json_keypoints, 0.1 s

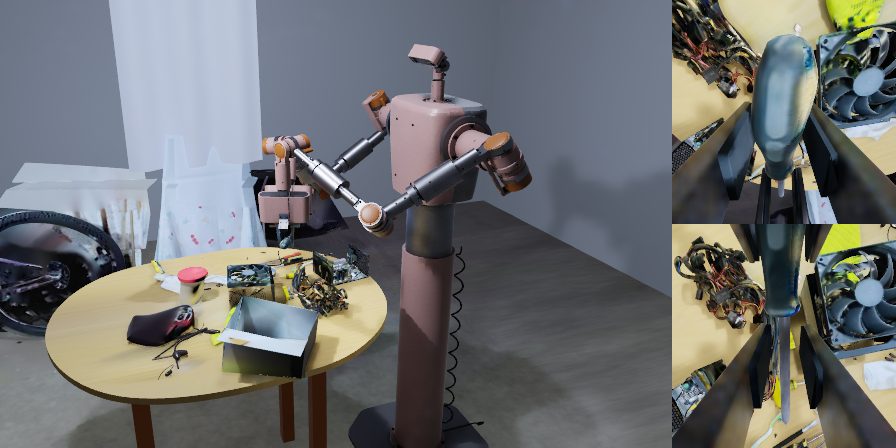R 486 -19 191, 16 38 -91, 92 -38 0, 19. L 509 43 197, -3 -7 -100, 93 -37 0, 29. Camera 950 1673 872, -32 -88 -34, -94 35 0
{"right": {"points": [467.8, -65.0, 300.6, 468.3, -12.0, 191.2, 504.5, -26.9, 191.2]}, "left": {"points": [512.6, 51.6, 316.5, 531.3, 33.9, 196.8, 486.1, 51.8, 197.0]}}

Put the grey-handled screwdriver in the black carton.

{"right": {"points": [464.6, -73.8, 319.8, 465.1, -21.0, 210.4, 500.6, -35.4, 210.3]}, "left": {"points": [512.6, 51.6, 316.5, 518.0, 39.2, 196.9, 499.4, 46.5, 196.9]}}
